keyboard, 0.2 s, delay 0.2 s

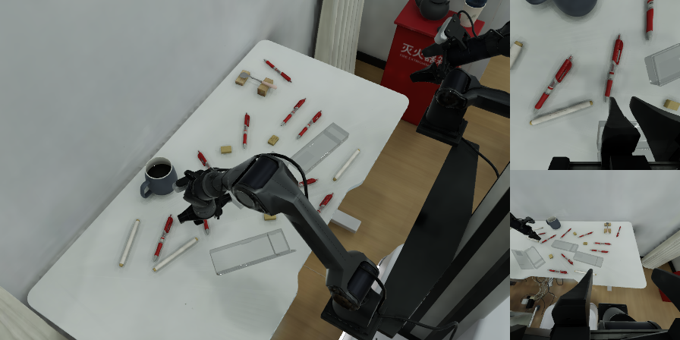R 426 877 954, -69 66 32, 45 3 89, 100. L -130 1162 674, 1 97 25, 91 -11 40, 29. Camera 1232, 0 82 58, 100 0 0

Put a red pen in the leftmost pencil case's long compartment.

L> a2 f3 w4 k1 e1 j1
